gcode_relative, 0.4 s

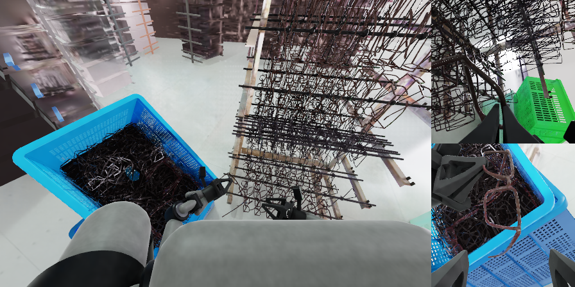R 312 -148 642, 53 82 -19, 61 -53 -59, 60. L 399 -5 666, 59 -80 -10, -22 -29 93, 3. Base. Camera 66 60 1238, 70 0 -72, 0 -100 0

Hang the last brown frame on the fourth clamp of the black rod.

T1 G91 G1 X-2.1 Y3.6 Z2.6 A0.8 B0.0 C0.9 S60.4
T2 G91 G1 X-4.9 Y-11.2 Z3.3 A-2.3 B-1.0 C-2.4 S0.0
